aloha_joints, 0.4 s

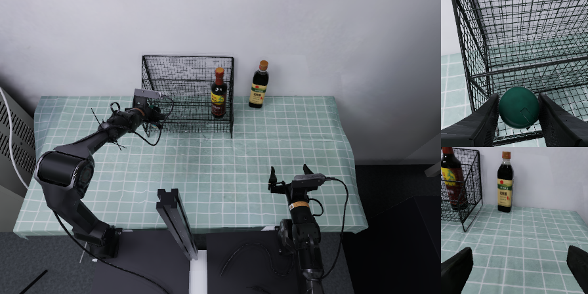R joints -2 0 2 -2 15 -4, 185 -295 168, 97 0 -25, 2 -100 9, 100. L joints -16 97 -60 1 9 -6, 445 179 150, 71 -15 -69, -21 -98 0, 38. Camera -177 -48 937, 50 -3 -86, -2 -100 2
[-0.284, 1.690, -1.040, 0.012, 0.155, -0.096, 0.38, -0.039, 0.000, 0.031, -0.035, 0.270, -0.065, 1.00]

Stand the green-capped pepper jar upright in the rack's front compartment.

[-0.288, 1.729, -0.983, 0.055, 0.038, -0.139, 0.00, -0.039, 0.000, 0.031, -0.035, 0.270, -0.065, 1.00]
